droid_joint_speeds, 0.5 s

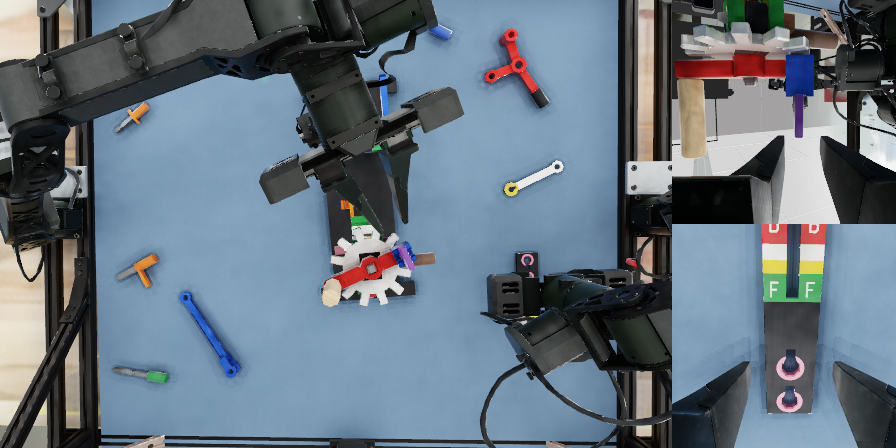R joints 30 84 40 -47 -1 -61, -104 -282 32, 0 0 -100, -5 100 0, 48. L joints 20 130 128 -72 74 -108, 1 -36 284, -88 -40 -25, 41 -91 1, 21. Camera 4 2 697, -2 3 -100, 0 -100 -3

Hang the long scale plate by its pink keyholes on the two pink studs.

[0.00, 0.04, -0.02, 0.06, 0.00, 0.00, 0.38, 0.00, 0.00, 0.00, 0.00, 0.00, 0.00, 0.73]
